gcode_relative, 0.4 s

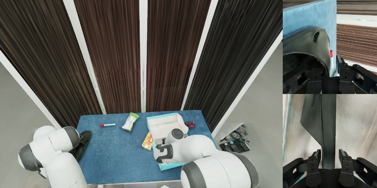R 399 -173 84, 12 6 -99, -86 -50 -14, 39. L 479 503 65, 88 -35 -32, 34 -3 94, 26. Camera -42 -16 1154, 69 3 -73, 3 -100 -2

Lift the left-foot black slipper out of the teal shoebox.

T1 G91 G1 X-0.1 Y1.4 Z0.5 A-0.1 B-0.1 C0.1 S0.0
T2 G91 G1 X-2.3 Y1.3 Z0.9 A0.0 B0.0 C0.0 S26.0
